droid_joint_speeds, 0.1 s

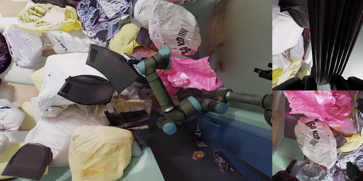R joints -42 -78 -43 -130 68 46, 369 -215 846, 47 -1 -88, 2 100 0, 88. L joints -80 -121 -51 -213 -142 242, 693 475 557, 42 87 -25, -3 29 96, 24. Camera 532 554 1496, -7 -8 -99, -34 -94 10

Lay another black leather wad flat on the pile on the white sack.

[0.00, 0.00, 0.00, 0.00, 0.00, 0.00, 0.00, 0.35, -0.26, 0.24, 0.33, -0.20, 0.46, 1.00]
